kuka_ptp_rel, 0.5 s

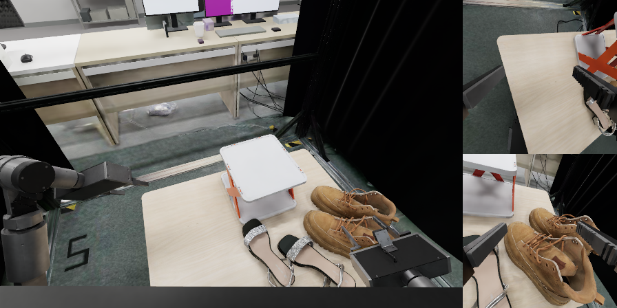R joints 63 -71 -85 -130 10 43 -9, 422 -358 207, 87 1 -49, 19 -93 31, 84. L joints -103 -96 99 -130 -11 113 -27, 531 300 220, 45 -32 -83, 9 -91 40, 81. Torso joints 533. Base. Camera 142 2 779, 69 0 -72, 0 -100 1

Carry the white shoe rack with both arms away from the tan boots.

R: PTP_REL {A1 7.59, A2 2.47, A3 -14.66, A4 14.25, A5 -18.48, A6 -21.31, A7 -12.68}
R: GRIP(65.6)
L: PTP_REL {A1 14.41, A2 -16.89, A3 -6.21, A4 12.10, A5 -7.84, A6 -41.54, A7 3.27}
L: GRIP(61.7)
